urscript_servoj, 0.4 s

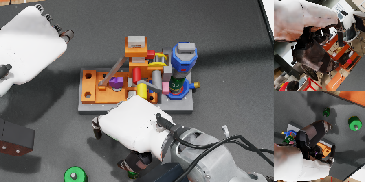R joints -39 -27 51 -31 -51 41 51, 259 58 140, -7 33 -94, 84 53 12, 50, tips 11 72 185, 0 138 184, -11 82 116, -28 85 117, -46 87 119. L joints -48 45 -1 21 79 -56 -7, 429 138 203, 56 -3 -83, -40 86 -30, 42, tips 6 -73 186, -4 -133 182, -16 -83 118, -33 -83 117, -51 -87 118. Camera 94 36 769, 39 -5 -92, -14 -99 0
servoj([-0.6739, -0.4786, 0.8885, -0.5358, -0.8913, 0.7142, 0.8968]) # right
rq_move(120) # right
set_thumb([0.011, 0.072, 0.185]) # right
set_index([0.000, 0.138, 0.184]) # right
set_middle([-0.011, 0.082, 0.116]) # right
set_ring([-0.028, 0.085, 0.117]) # right
set_little([-0.046, 0.087, 0.119]) # right
servoj([-0.8365, 0.7824, -0.0095, 0.3684, 1.3732, -0.9702, -0.1273]) # left
rq_move(146) # left
set_thumb([0.006, -0.073, 0.186]) # left
set_index([-0.004, -0.133, 0.182]) # left
set_middle([-0.016, -0.083, 0.118]) # left
set_ring([-0.033, -0.083, 0.117]) # left
set_little([-0.051, -0.087, 0.118]) # left

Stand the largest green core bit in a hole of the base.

servoj([-0.6434, -0.2998, 0.9117, -0.2401, -0.7766, 0.6414, 0.7260]) # right
rq_move(102) # right
rq_move(135) # left
set_index([-0.004, -0.132, 0.182]) # left
